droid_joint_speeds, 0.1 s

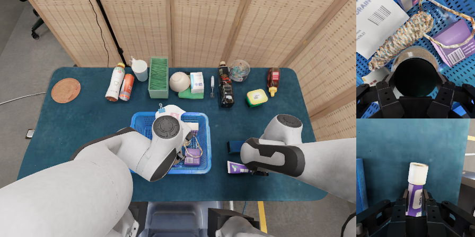R joints -10 1 -2 -163 -10 146 37, 266 -322 37, -33 -3 -94, -94 -8 33, 22. L joints -5 -9 -31 -164 -11 156 -37, 296 49 90, 0 0 -100, -56 -83 0, 64. Camera 146 7 839, 38 3 -92, 9 -100 0

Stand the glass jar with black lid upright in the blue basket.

[0.00, 0.01, 0.00, 0.00, 0.00, 0.01, 0.00, 0.99, 0.02, 0.01, -0.01, 0.00, 0.04, 0.01, -0.03, 0.72]
